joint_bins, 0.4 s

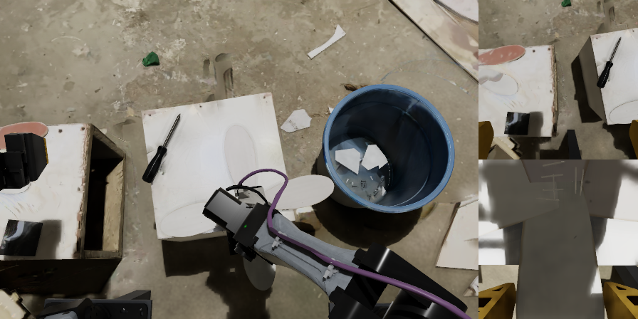R joints 56 110 56 -36 0 46, 167 -30 329, -1 -1 -100, 17 -99 0, 60. L joints 13 77 98 -84 5 12, 271 330 671, 46 1 -89, 1 -100 0, 93. Camera 143 1 1174, 22 1 -97, 1 -100 0

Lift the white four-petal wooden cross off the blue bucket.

128 128 128 128 128 128 136 128 128 128 128 128 128 255
